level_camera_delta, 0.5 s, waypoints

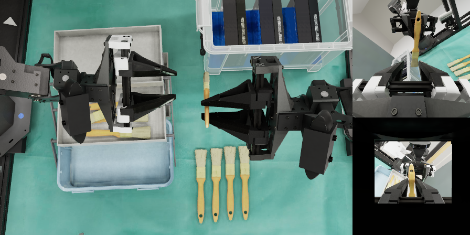R 37 483 101, -100 7 0, -5 -63 78, 13. L -24 515 149, 100 8 -1, -6 61 -79, 35. Camera 799, -2 98 18, 100 2 0

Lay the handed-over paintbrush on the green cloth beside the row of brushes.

R569562450512463442487 L437518498468488565499
